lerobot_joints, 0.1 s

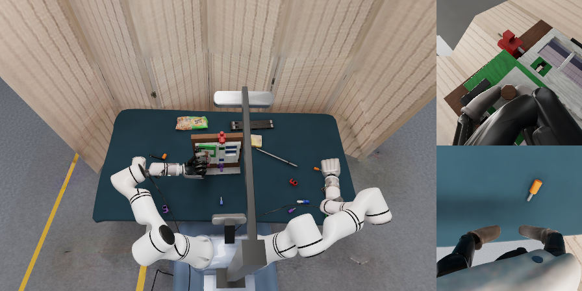R joints 22 -63 9 -94 -43 62 -53, 383 -529 107, 13 -39 -91, 99 0 14, 25, tips 14 95 118, 4 120 150, -8 78 94, -25 82 77, -43 76 77. L joints -64 -81 21 -51 120 83 137, 418 87 255, 72 -53 45, -6 -69 -72, 16, tips 17 96 114, 44 112 139, 34 75 79, 51 74 70, 61 80 51. Camera -129 49 1255, 51 -2 -86, -2 -100 0
{"right_j1.pos": 22.5, "right_j2.pos": -62.8, "right_j3.pos": 8.7, "right_j4.pos": -93.8, "right_j5.pos": -43.4, "right_j6.pos": 61.5, "right_j7.pos": -52.6, "right_grip.pos": 24, "right_thumb_x.pos": 14.0, "right_thumb_y.pos": 95.0, "right_thumb_z.pos": 118.1, "right_index_x.pos": 4.5, "right_index_y.pos": 120.5, "right_index_z.pos": 150.1, "right_middle_x.pos": -8.0, "right_middle_y.pos": 77.6, "right_middle_z.pos": 94.0, "right_ring_x.pos": -24.7, "right_ring_y.pos": 81.6, "right_ring_z.pos": 77.4, "right_little_x.pos": -43.2, "right_little_y.pos": 75.6, "right_little_z.pos": 77.2, "left_j1.pos": -64.0, "left_j2.pos": -80.9, "left_j3.pos": 21.0, "left_j4.pos": -50.7, "left_j5.pos": 120.4, "left_j6.pos": 82.6, "left_j7.pos": 137.4, "left_grip.pos": 16, "left_thumb_x.pos": 17.3, "left_thumb_y.pos": 96.3, "left_thumb_z.pos": 113.6, "left_index_x.pos": 43.8, "left_index_y.pos": 111.6, "left_index_z.pos": 139.3, "left_middle_x.pos": 34.2, "left_middle_y.pos": 75.4, "left_middle_z.pos": 78.6, "left_ring_x.pos": 50.9, "left_ring_y.pos": 74.3, "left_ring_z.pos": 69.8, "left_little_x.pos": 60.9, "left_little_y.pos": 80.4, "left_little_z.pos": 51.1}

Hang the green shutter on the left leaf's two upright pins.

{"right_j1.pos": 22.5, "right_j2.pos": -62.8, "right_j3.pos": 8.7, "right_j4.pos": -93.8, "right_j5.pos": -43.4, "right_j6.pos": 61.5, "right_j7.pos": -52.6, "right_grip.pos": 24, "right_thumb_x.pos": 14.0, "right_thumb_y.pos": 95.3, "right_thumb_z.pos": 117.5, "right_index_x.pos": 4.5, "right_index_y.pos": 120.1, "right_index_z.pos": 150.0, "right_middle_x.pos": -8.0, "right_middle_y.pos": 77.6, "right_middle_z.pos": 94.0, "right_ring_x.pos": -24.7, "right_ring_y.pos": 81.6, "right_ring_z.pos": 77.4, "right_little_x.pos": -43.2, "right_little_y.pos": 75.6, "right_little_z.pos": 77.1, "left_j1.pos": -63.4, "left_j2.pos": -82.4, "left_j3.pos": 20.8, "left_j4.pos": -47.7, "left_j5.pos": 120.3, "left_j6.pos": 83.5, "left_j7.pos": 136.2, "left_grip.pos": 0, "left_thumb_x.pos": 17.4, "left_thumb_y.pos": 96.2, "left_thumb_z.pos": 113.8, "left_index_x.pos": 43.8, "left_index_y.pos": 111.7, "left_index_z.pos": 139.3, "left_middle_x.pos": 34.2, "left_middle_y.pos": 75.4, "left_middle_z.pos": 78.6, "left_ring_x.pos": 50.9, "left_ring_y.pos": 74.3, "left_ring_z.pos": 69.8, "left_little_x.pos": 60.9, "left_little_y.pos": 80.4, "left_little_z.pos": 51.1}
